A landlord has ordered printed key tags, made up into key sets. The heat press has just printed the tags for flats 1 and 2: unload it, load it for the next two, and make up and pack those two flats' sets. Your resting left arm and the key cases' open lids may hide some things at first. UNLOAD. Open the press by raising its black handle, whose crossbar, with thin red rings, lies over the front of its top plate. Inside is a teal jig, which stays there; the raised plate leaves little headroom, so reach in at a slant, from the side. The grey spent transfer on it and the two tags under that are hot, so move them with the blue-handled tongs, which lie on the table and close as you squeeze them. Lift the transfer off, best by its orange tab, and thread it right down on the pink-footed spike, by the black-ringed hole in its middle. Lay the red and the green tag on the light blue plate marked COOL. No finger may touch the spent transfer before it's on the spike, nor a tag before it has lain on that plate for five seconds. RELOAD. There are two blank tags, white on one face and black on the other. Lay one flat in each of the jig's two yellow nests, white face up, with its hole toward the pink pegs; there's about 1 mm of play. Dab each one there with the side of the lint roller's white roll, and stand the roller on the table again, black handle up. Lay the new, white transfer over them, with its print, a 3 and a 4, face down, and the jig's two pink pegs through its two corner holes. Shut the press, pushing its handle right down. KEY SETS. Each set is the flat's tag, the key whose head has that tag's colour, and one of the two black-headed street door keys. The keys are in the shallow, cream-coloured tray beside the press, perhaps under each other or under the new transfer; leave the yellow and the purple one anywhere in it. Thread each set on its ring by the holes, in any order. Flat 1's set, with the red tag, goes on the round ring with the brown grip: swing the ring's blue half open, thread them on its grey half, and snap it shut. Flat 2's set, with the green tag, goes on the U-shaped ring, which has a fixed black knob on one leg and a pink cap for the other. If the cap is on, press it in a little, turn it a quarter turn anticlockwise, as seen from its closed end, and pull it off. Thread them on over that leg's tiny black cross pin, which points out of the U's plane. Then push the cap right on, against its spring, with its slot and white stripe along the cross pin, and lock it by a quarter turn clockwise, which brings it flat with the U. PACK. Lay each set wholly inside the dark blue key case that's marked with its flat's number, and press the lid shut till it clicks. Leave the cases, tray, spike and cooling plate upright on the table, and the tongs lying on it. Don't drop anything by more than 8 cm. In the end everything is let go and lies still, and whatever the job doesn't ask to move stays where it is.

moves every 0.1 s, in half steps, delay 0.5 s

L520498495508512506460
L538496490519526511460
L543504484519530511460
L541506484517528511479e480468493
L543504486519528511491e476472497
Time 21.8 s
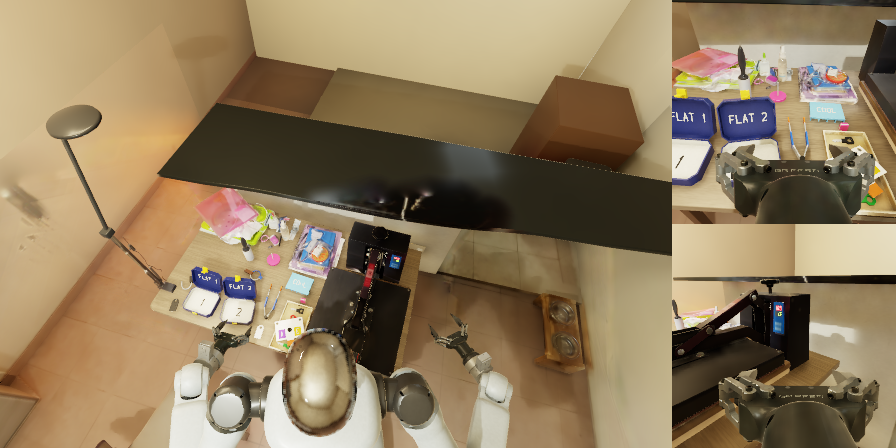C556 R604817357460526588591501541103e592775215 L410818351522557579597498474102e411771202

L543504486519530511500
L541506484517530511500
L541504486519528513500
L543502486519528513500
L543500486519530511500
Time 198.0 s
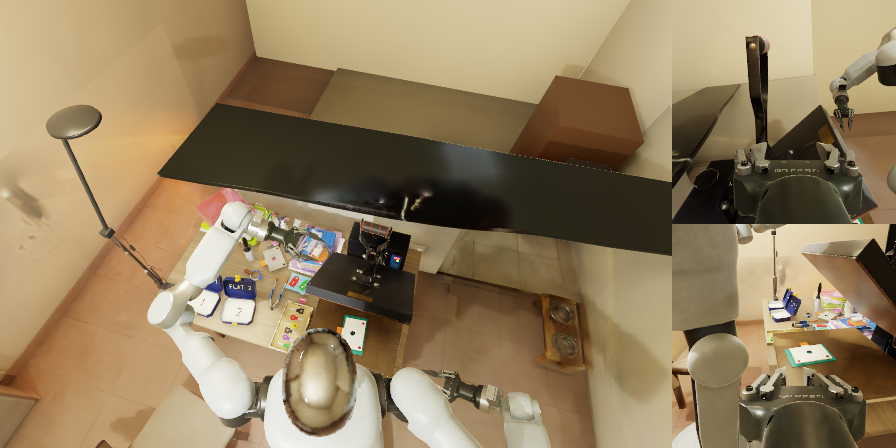C556 R572797301419543540543499590023e601709208 L492738385593526475471511405071e377746332

L522460509502500496500e513472515
L533448511502502496500e521464523
L538444508502502496500
L524464509
L518470509500500498500
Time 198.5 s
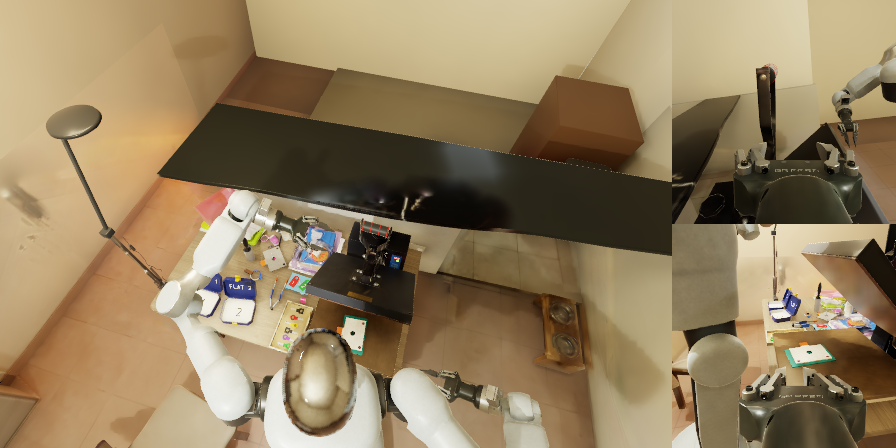C556 R572797301419543540544499590023e600712207 L500726388594523473470513406071e383741339

L518466507500502496500
L520468503
L514478505e508476508
L512480505502500498500e504474504
L510486506
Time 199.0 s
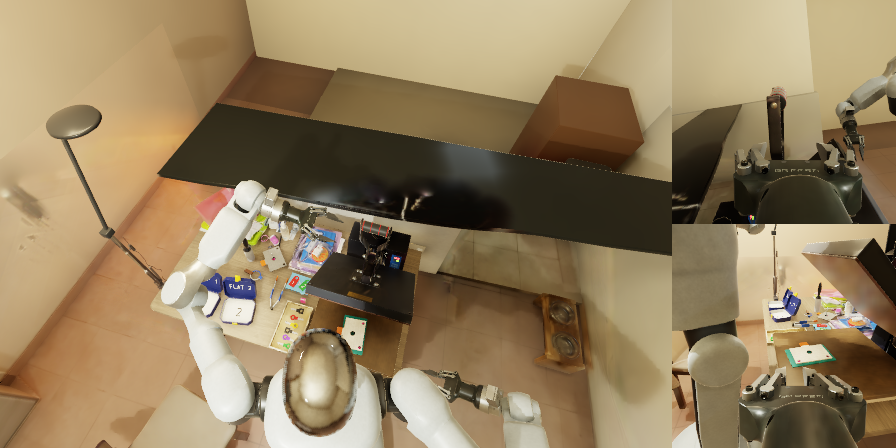C556 R572797301419543539543499590023e600712207 L506716389594521473469515406071e388736343

L508490504
L508490502
L508490502500502498500
L508488502
L508490502e502482500
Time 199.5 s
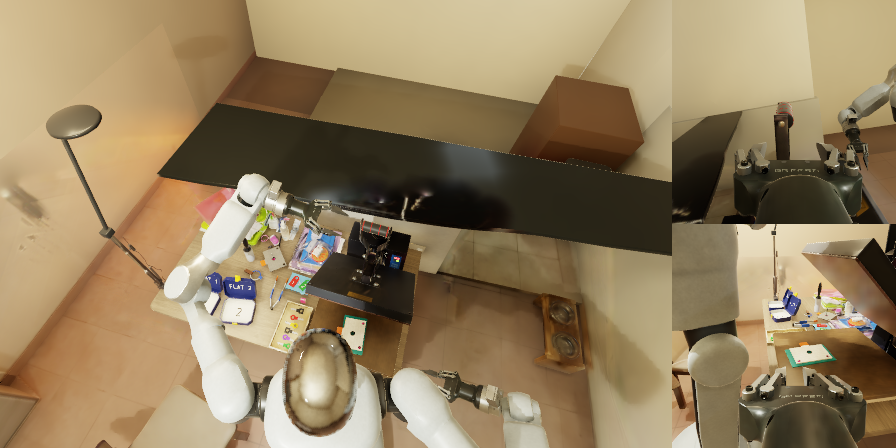C556 R572797301419543539543499590023e600712207 L510709390594518472469516406071e391731346

L504494502e498484498
hold
L498502504
hold
hold
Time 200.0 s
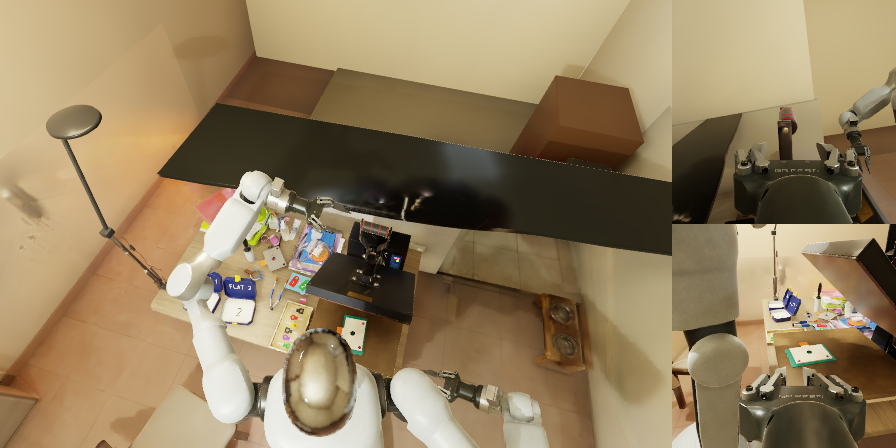C556 R572797300419543539543499590023e600712207 L512706391594517471468517407071e393730347

L518502497
L538500494
L549502486
L551502482498502502500
L547502482
L549500480
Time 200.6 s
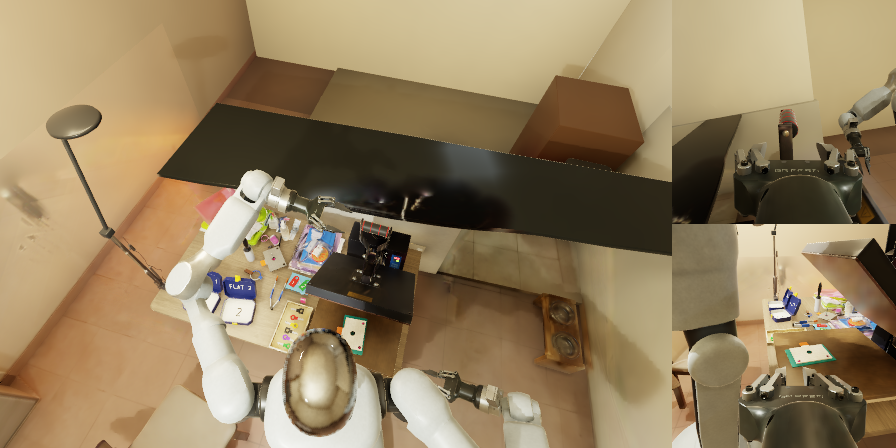C556 R572797300419543539543499590023e600712207 L513705391594517471468517407071e393728347

L549500480
L549500480
L523506471504502498480
L500512462508502498480
L486516455512502495486
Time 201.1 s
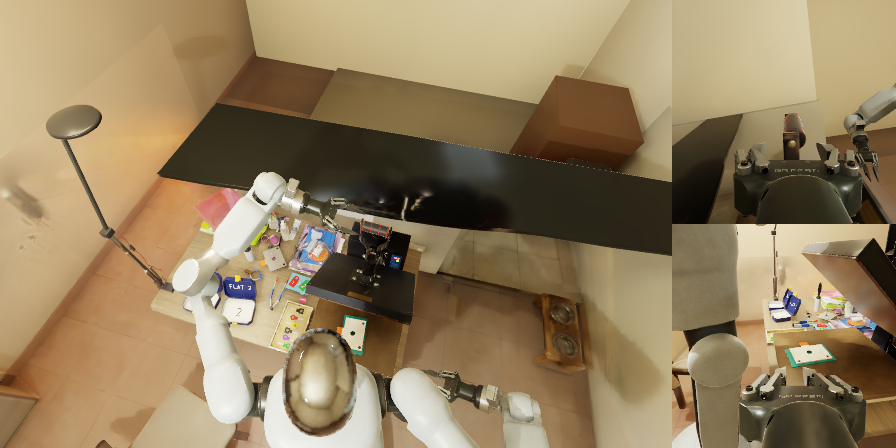C556 R572797300419543539543499590023e600712207 L524705389594518472469516406071e397728350

L485518443516502495500
L483526433518502497500
L483528433518502497500
L485530431518504495500
L485532433518504495500
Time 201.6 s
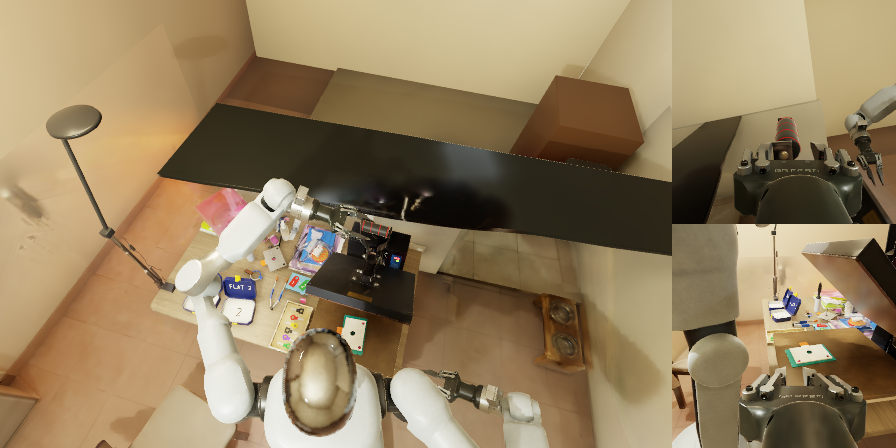C556 R572797300419543539543499590023e600712207 L530707384595517472469520407054e397730350

L485534435516504497500
L485536437516502497500
L487538439518502497500e468536463
L487540437518504497500e470536463
L487540439518504495500
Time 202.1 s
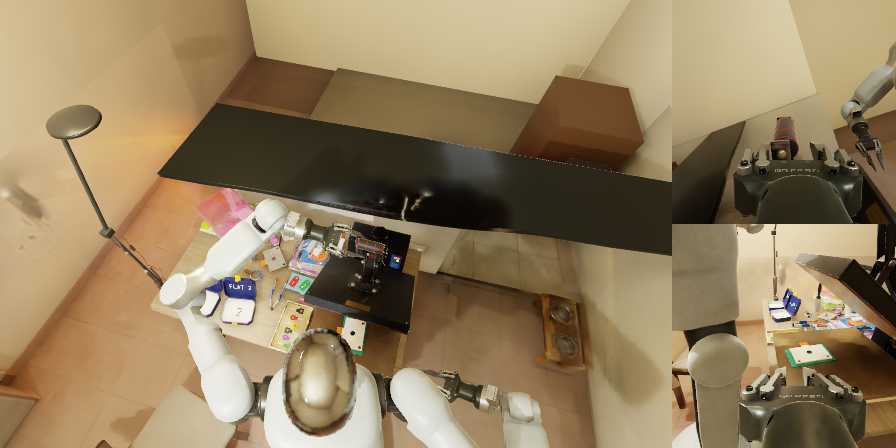C556 R572797300419543539543499590023e600712207 L526713371596517476471536411053e386736342

L487542439518502495500
L489544440516502497500
L489546442516502497500
L490548446516502495500
L490550444516504497500e476524455
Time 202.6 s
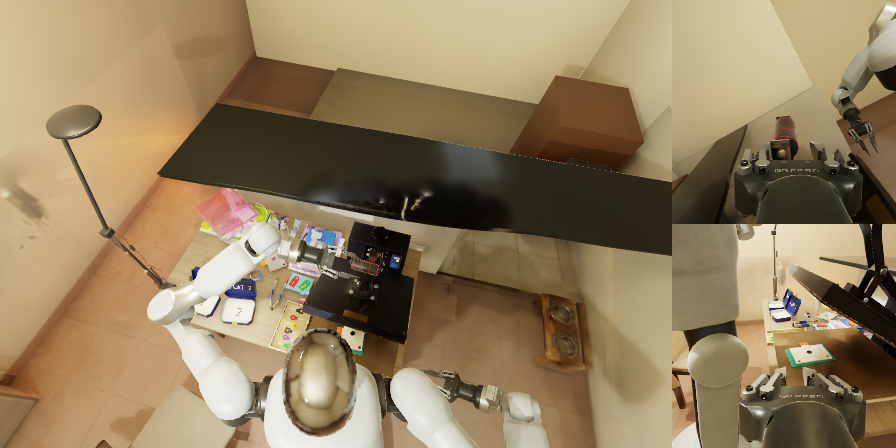C556 R572797300419543539543499590023e600712207 L521722358596517479473551418053e377743332

L492550448516504497500e478524455
L492548452516502495500
L490552452516502495500
L490554452516504495500
L492554456516506495500
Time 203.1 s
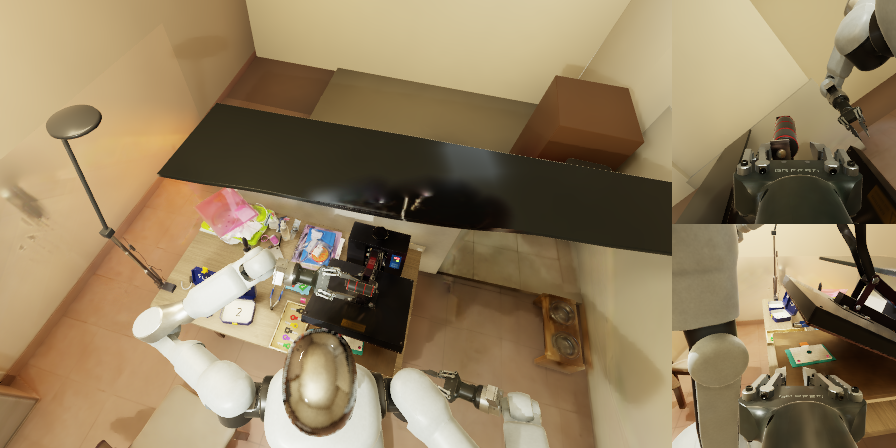C556 R572797300419543539543499590023e600712207 L518733347597516482476564427053e368747320

L494554458514506495500
L494554460514506495500
L494556462514506495500e494522466
L494556466514506493500e497526468
L495554468514506493500
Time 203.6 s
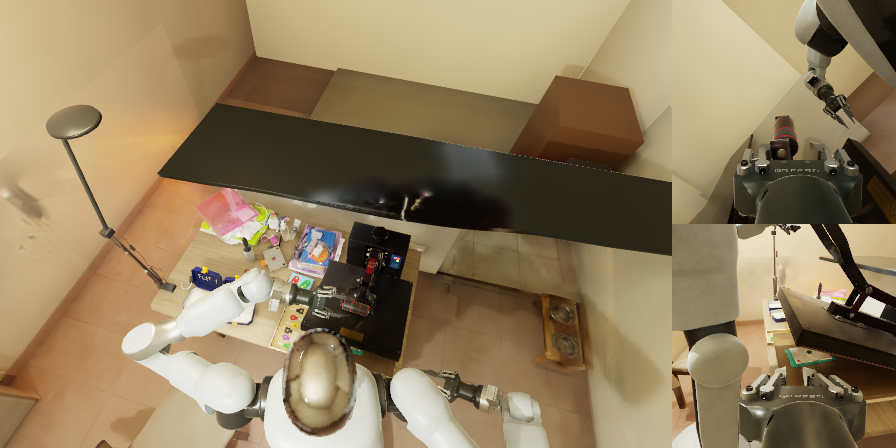C556 R572797300419543539543499590023e600712207 L515746337597514483478576439052e362750308

L495556472514508495500
L495558474514508495500
L497558478514506493500
L497558480514506495500
L499560482514506497500
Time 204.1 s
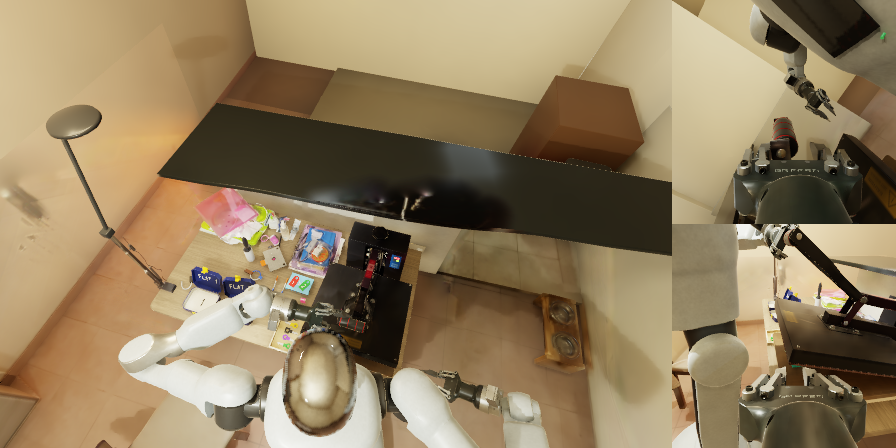C556 R572797300419543539543499590023e600712207 L514759330597512480480585451052e360754300

L499560484516506499500e511536485
L499562486516508503500e512534489
L499558488518508505500
L502558492520506509500
L502560494519506511500
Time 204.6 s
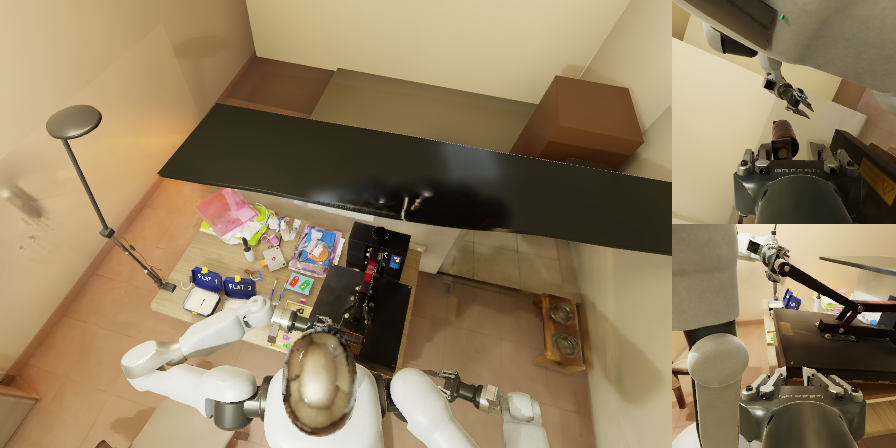C556 R572797300419543539543499590023e600712207 L512775323596511476481593467052e361759296

L502560496519508511500
L502564496519508513500
L504562498521506513500
L504560500521504511500e507502516
L506558502519504511500e505498520
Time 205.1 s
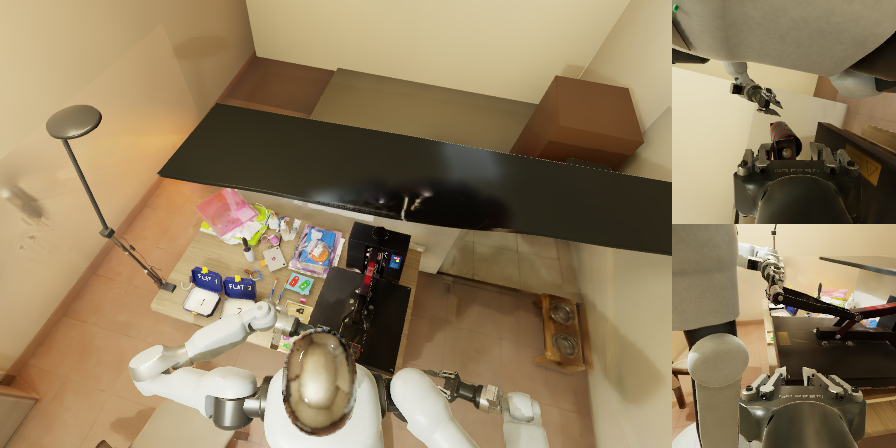C556 R572797300419543539543499590023e600712207 L512790320594520473475595483052e363765294

L504554502516504509500
L504534502508502506500
L504526502506500504500
L504528504508500504500e501488518
L504528502508500504500e499484522
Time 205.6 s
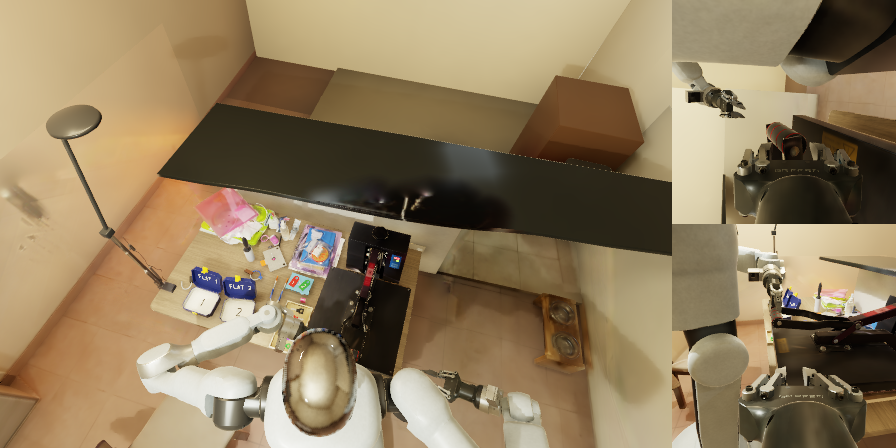C556 R572797300419543539543499590023e600712207 L513807320589537473463593505052e365769296

L498518502506502504500
L498516502504500504500
L500518502
L500518502504500502500e499488516
L502516502504502502500e499484522
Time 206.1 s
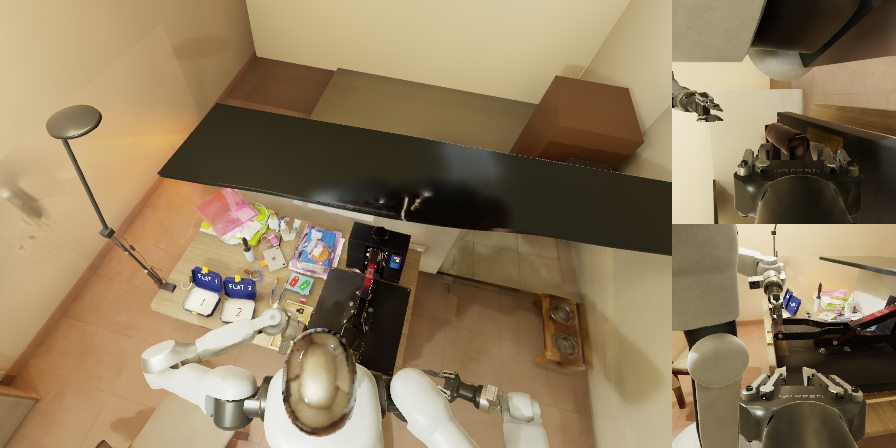C556 R572797300419543539543499590023e600712207 L514816321587543476459590514052e367769299

L500516502504502504500
L500518502504500504500
L500514502
L500508500e498490510
L500504500e498488510
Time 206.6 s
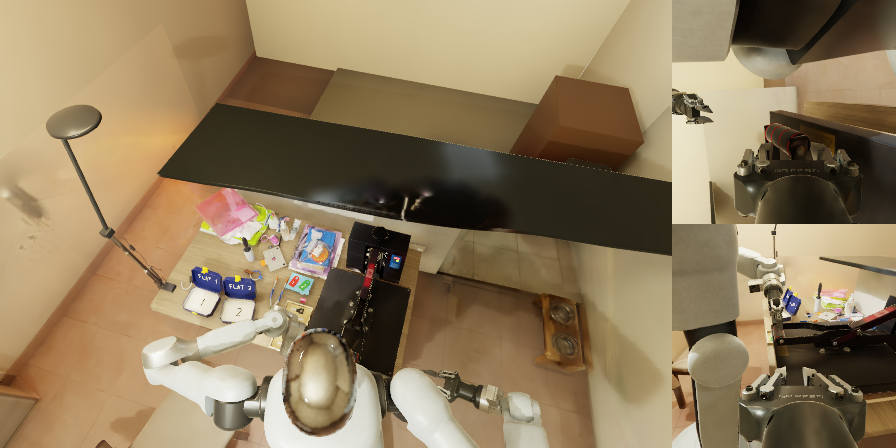C556 R572797300419543539543499590023e600712207 L514820321586546477458589518052e367767302

hold
hold
hold
L476492505
L454484510498500502500
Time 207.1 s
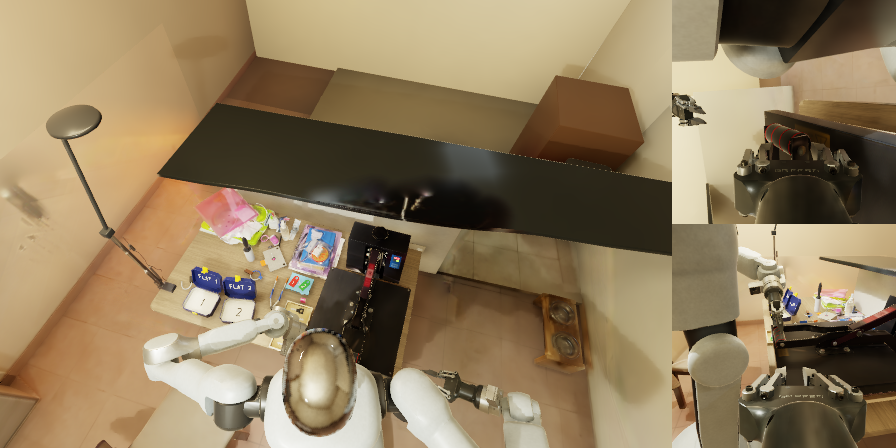C556 R572797300419543539543499590023e600712207 L514822322585548478456588520052e367766304

L443482519
L443480521
L439488527
L441490533504498502500e477448483
L448492544508496508500e484452493
L456494552510496510500
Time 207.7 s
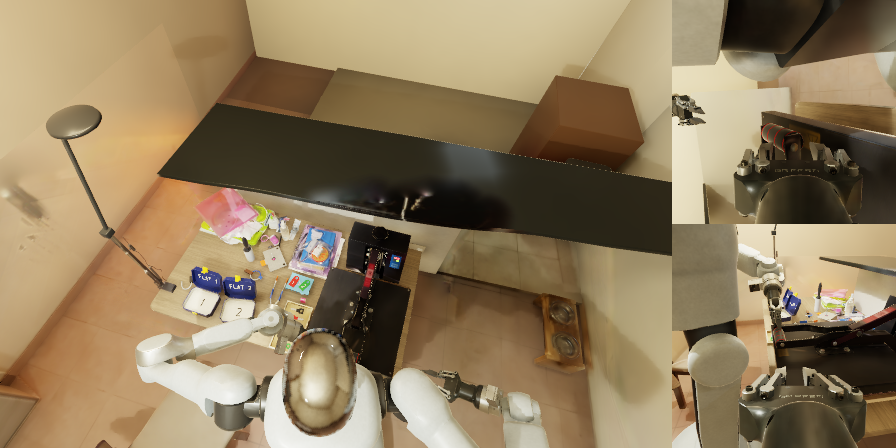C556 R572797300419543539543499590023e600712207 L507821323584548477455587519052e364761302

L460494554512498509500
L459496558513498511500
L459498560511498514500
L456502556509500512500
L454508554509500512500
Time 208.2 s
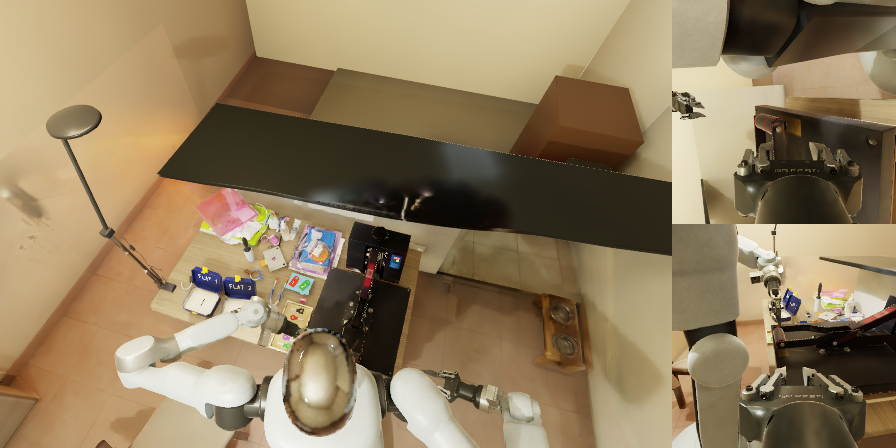C556 R572797300419543539543499590023e600712207 L494818329583551479453586521052e358750297

L452510556509498514500
L456510554507500514500
L458510554507502512500
L456512556509502512500
L454514556509500514500
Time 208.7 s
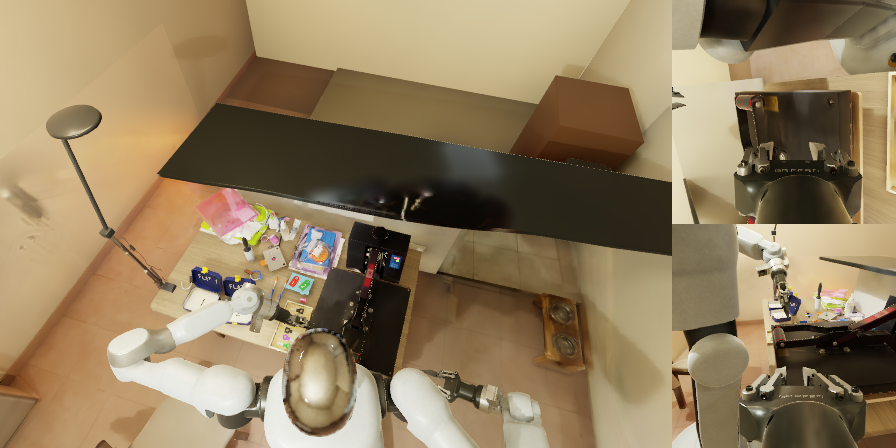C556 R572797300419543539543499590023e600712207 L482818344577562485444577529052e357740300

L456514554507500514500
L458512552507500512500
L456512554507500514500
L456512554507502514500e517462531
L456512556507502512500
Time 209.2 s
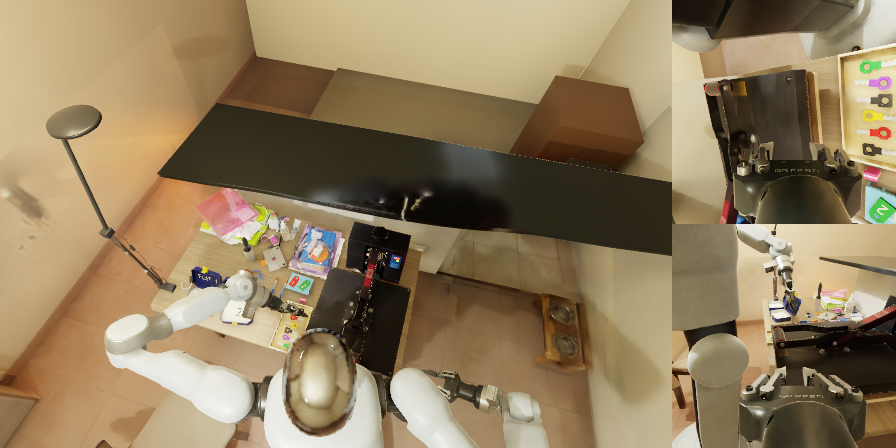C556 R572797300419543539543499590023e600712207 L470821358569571490435568534052e359729307

L452514556507500514500
L454514554507500514500
L456510554509502512500
L454512554507500514500
L454510556507500514500e528466535
